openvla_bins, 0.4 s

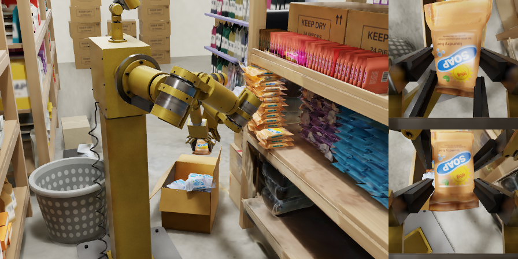R 38 97 2013, 11 57 81, 98 6 -18, 68. L 41 91 2056, -22 84 50, 96 28 -6, 70. Camera 687, 0 -94 -34

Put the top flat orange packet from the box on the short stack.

128 128 128 128 128 128 75 126 128 129 126 128 128 246
